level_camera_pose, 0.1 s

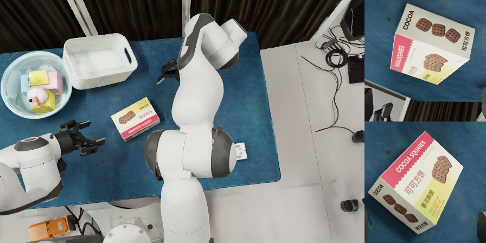R -45 1286 445, -69 57 -43, -72 -54 44, 85. L -291 1288 295, 69 58 43, -66 28 70, 85. Camera 1418, 0 97 25, 100 0 0
R489821361431557457428446544085 L427822324569558543434528570085

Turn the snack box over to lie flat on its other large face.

R488821361430557456428446544085 L428822324570558543434528570085
